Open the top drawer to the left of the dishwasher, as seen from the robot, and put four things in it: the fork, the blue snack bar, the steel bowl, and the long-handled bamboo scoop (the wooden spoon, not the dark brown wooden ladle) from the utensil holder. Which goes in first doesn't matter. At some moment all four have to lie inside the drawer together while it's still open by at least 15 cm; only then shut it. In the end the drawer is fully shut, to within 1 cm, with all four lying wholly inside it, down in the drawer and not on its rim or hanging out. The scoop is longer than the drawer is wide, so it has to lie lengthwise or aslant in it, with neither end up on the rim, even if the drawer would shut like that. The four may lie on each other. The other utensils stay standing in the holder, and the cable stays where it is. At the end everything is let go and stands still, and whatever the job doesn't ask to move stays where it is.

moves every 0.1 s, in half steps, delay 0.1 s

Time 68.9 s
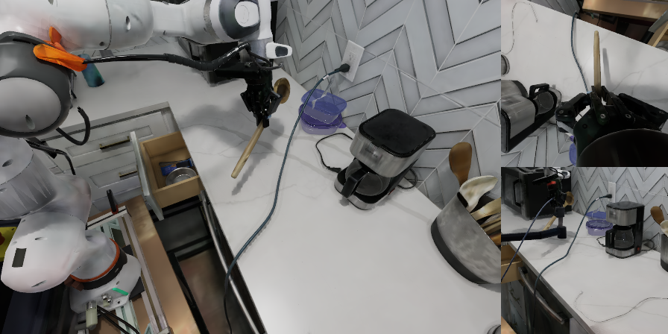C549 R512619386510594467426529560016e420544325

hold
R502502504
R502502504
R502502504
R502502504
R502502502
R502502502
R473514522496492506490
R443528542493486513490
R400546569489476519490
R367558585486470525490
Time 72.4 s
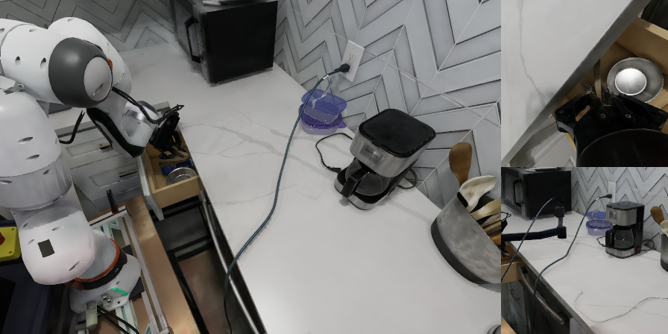C549 R431696428551584519475536410016e419551344

R527582538478466467490
R518570537487478479490
R514548533493488486490
R512526529497492490490
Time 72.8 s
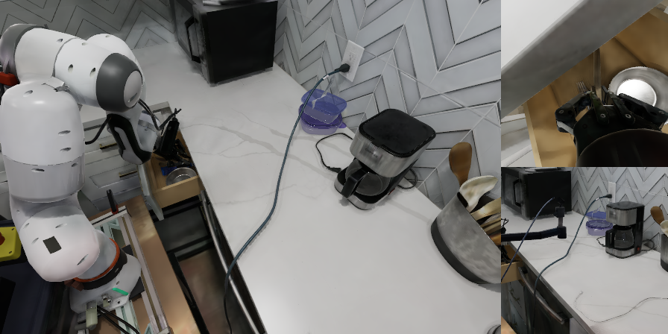C549 R433706429557580518490529405016e425558353

R512512527499494492490
R510504525501496492490
R509502521501496492490
R509502519501496492490
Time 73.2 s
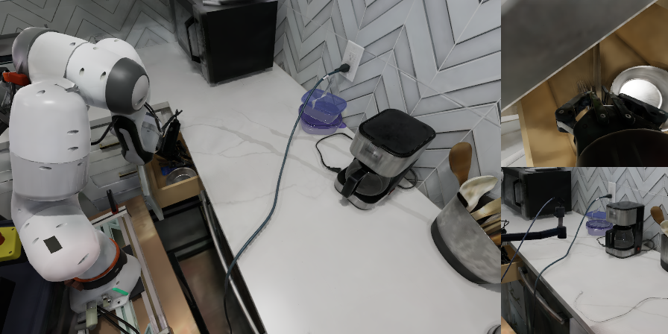C549 R434707430558579518491529405016e426560355

R505504516502496494490
R503506512
R502506506
R502504502
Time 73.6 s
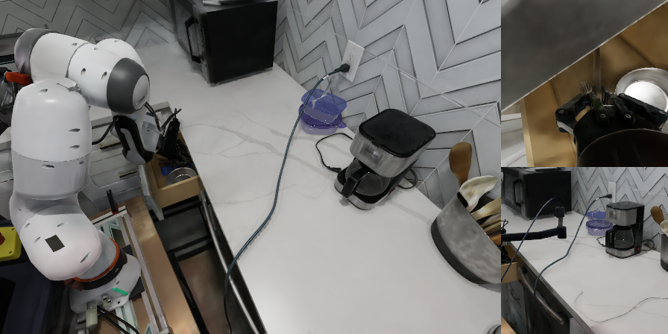C549 R435708432560578520494529404016e425561356

hold
hold
hold
hold
hold
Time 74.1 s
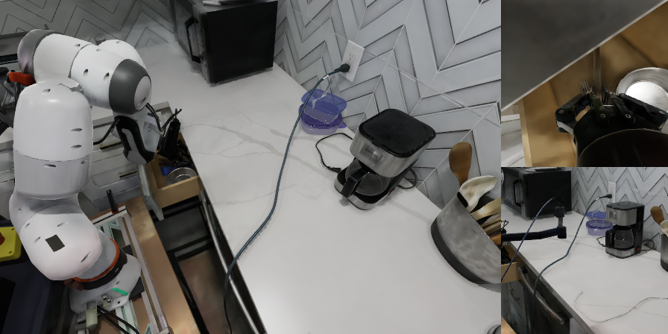C549 R435708433560578520494529405016e426562357

hold
hold
hold
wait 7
R498496498500500500525
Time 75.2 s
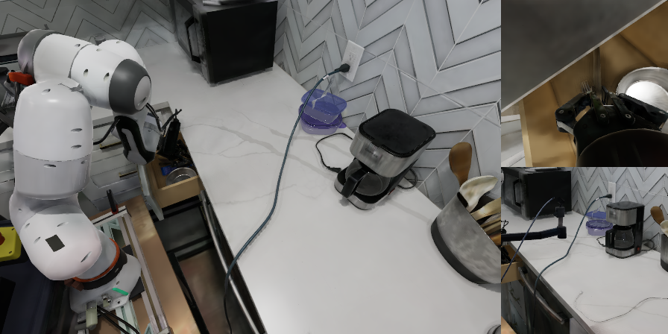C549 R435708433560578520494529405016e426562357

R498496498500500500525
R498494498500500500524
R496492498500500500515
R479470491498500500506
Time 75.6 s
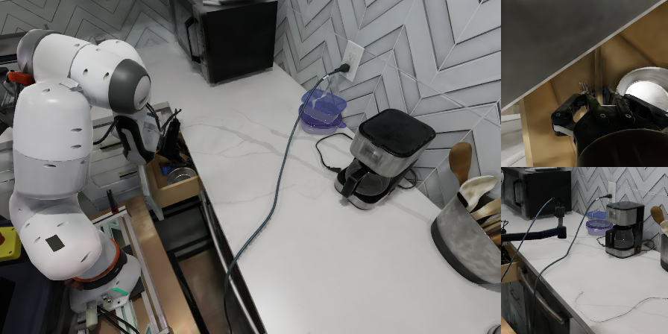C549 R435708433560578520494529405041e425561356

R461448485
R430408473476500494500
R409376462453498489500
R383354454439498484486
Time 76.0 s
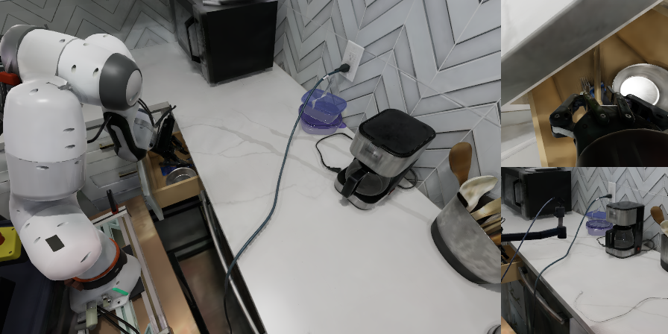C549 R427700430560579513493522403040e419557353

R362348449433496484486
R348356446431496493470
R340366443430498501479
R335412437435500514475
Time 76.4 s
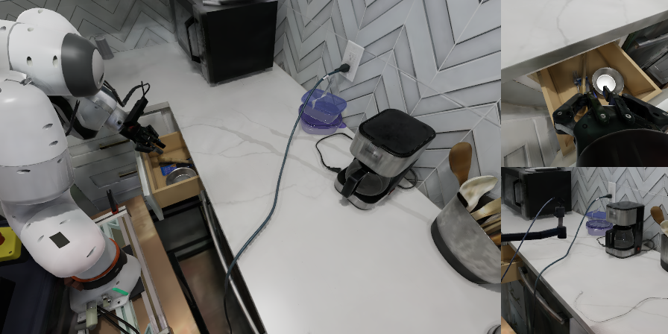C549 R405677422567573490495492400018e407551349

R333454435439500522483
R362526443446498532492
R389584453448498538500
R442624474454498539500
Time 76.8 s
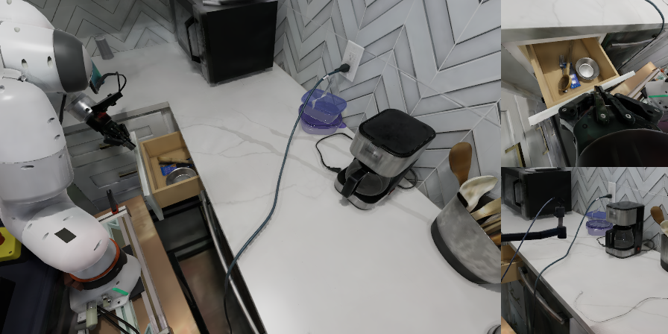C549 R385672413562575476499470405001e404553352

R481640491457500541500e557586600
R496610504468502532500e545570575
R495574512480502525500
R485538515489500517500
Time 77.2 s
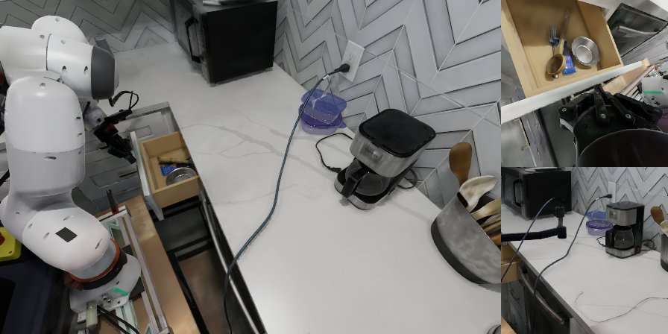C549 R385688410552577463503455411001e409559361

R481514517495498512500
R483508515497498510500
R483506513497498508500
R485508509496500506500
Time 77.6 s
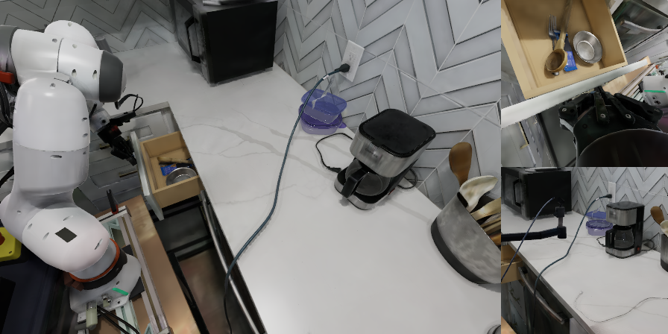C549 R384689411550578463505455411001e410562363

R488508503496500506500
R492508499496502504500
R496506496
hold
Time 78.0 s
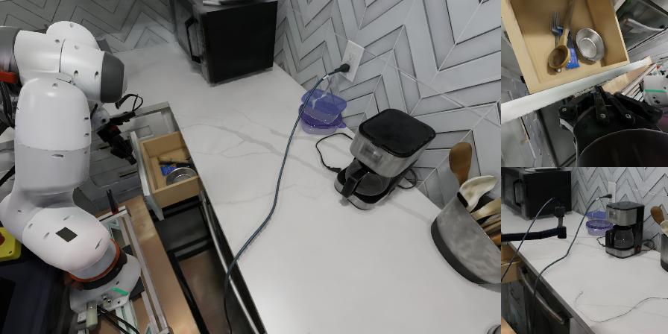C549 R382690412548579462506454412001e410562364

hold
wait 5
R521498509502498498500
R537498516502496496500
R572498533505492492500
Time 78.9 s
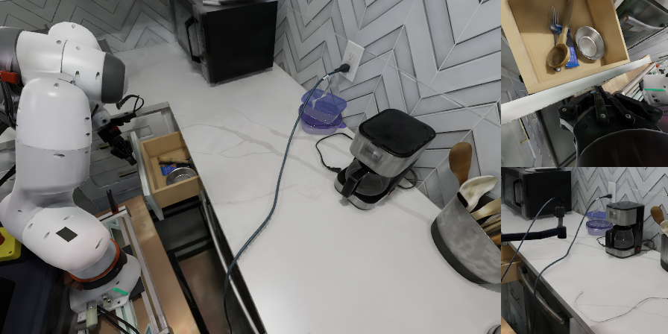C549 R383690412548579461505453412001e410563364

R603496549509490489500
R637494565511486485500
R663494577513484483500
R676492585515482481500
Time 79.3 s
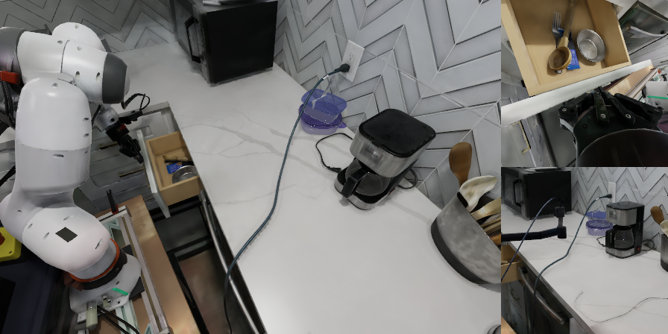C549 R395691417552577464507455411001e412563364

R678492584515482481500
R670490581513482481500
R659490576513482483500
R632490563511484485500
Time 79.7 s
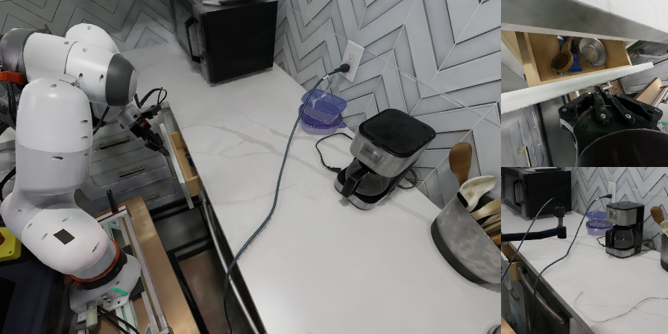C549 R418691428560575472509459409001e416563363

R610490553509486487500
R581490541505490490500
R558492532504492494500
R542496525504494496500
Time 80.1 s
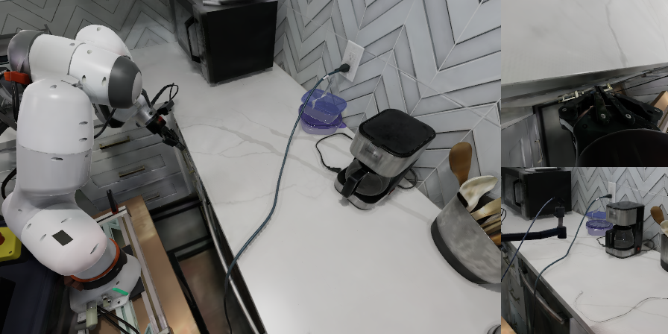C549 R431690434565573477511461409001e419564362

R532498522502494498500
R527500518
R527502518
R488502499504496498514
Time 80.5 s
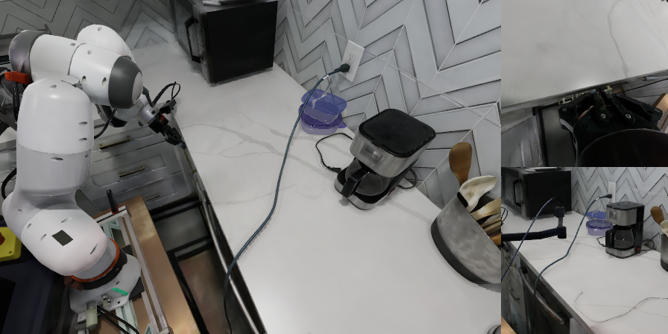C549 R432689435565572477511461409001e418564362

R447502482504496498512e478488495
R426478471504496498540e465474482
R413454460504498498540
R419434455504500496540
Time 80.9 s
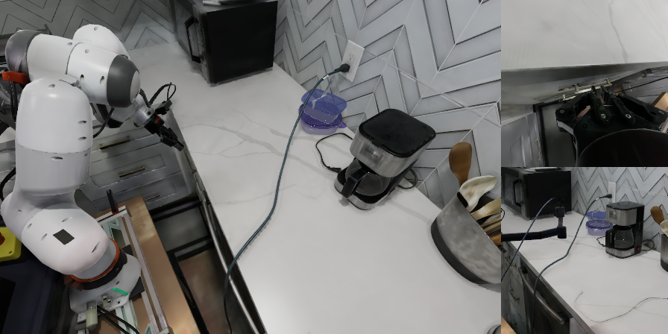C549 R423689433564573478513461409022e416562362

R433422450504500494540
R461438456502502494540
R486460465502502494540
R504478472500502494535
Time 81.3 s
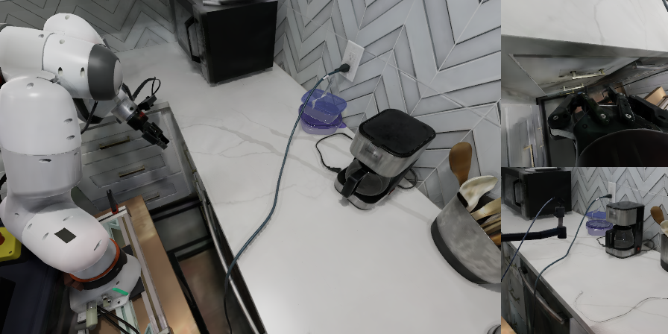C549 R413681430564574480514463408058e411558358

R510490475500502494526
R509496477500502494518
R509494479500502494509
R507494485
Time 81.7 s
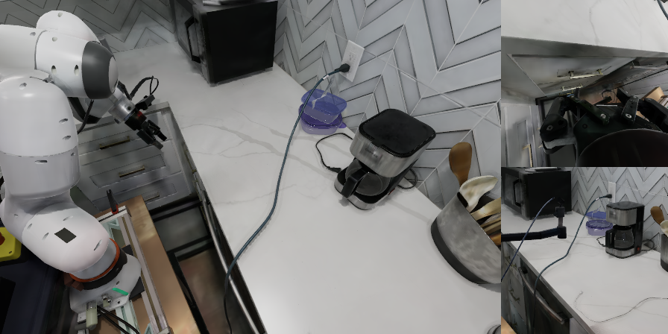C549 R414680428565573479513462409084e410556356

R505492492
R504492498
R502496500
hold
